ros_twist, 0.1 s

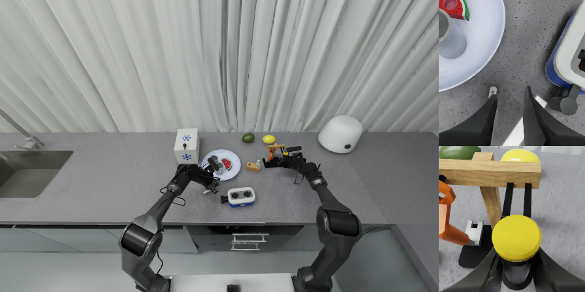R 513 -312 93, 80 15 -59, 18 -98 -1, 22. L 368 65 104, 29 -40 -87, -85 -53 -4, 21. Camera -64 31 822, 69 0 -73, -2 -100 -2

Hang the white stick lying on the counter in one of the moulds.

right_twist: {linear: {x: 0.014, y: -0.001, z: 0.002}, angular: {x: -0.01, y: -0.01, z: 0.03}}
right_gripper: {position: 0.000}
left_twist: {linear: {x: 0.033, y: 0.012, z: -0.059}, angular: {x: 0.22, y: 0.13, z: -0.10}}
left_gripper: {position: 0.022}
